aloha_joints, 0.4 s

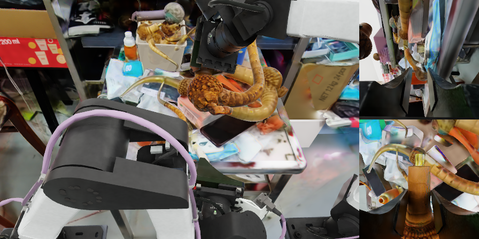R joints 46 89 79 -39 26 44, 318 -34 203, 72 12 -68, -5 -98 -22, 40. L joints -94 124 40 50 -78 52, 151 -29 42, 96 -24 -11, -13 -5 -99, 27. Camera -159 51 550, 67 -4 -74, -4 -100 2
[-1.633, 2.156, 0.696, 0.865, -1.357, 0.908, 0.31, 0.811, 1.559, 1.374, -0.676, 0.456, 0.776, 0.46]

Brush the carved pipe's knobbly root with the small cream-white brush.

[-1.575, 2.229, 0.687, 1.054, -1.293, 1.037, 0.32, 0.811, 1.559, 1.374, -0.676, 0.456, 0.776, 0.00]
